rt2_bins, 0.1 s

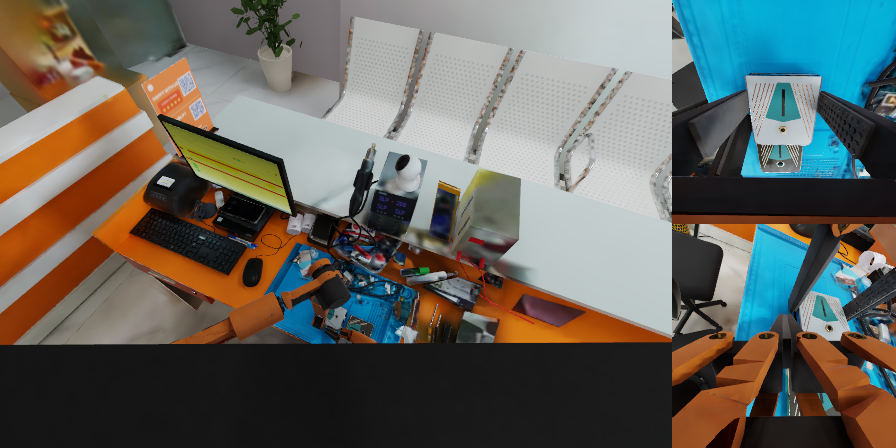R 276 15 28, 50 56 -65, 86 -40 31, 0. L 333 24 29, 0 -3 -100, 91 -42 1, 70. Base. Camera 58 0 939, 56 0 -83, 0 -100 0

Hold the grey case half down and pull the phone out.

0 129 129 130 131 126 129 255 129 129 130 116 133 127 35 128 128 128
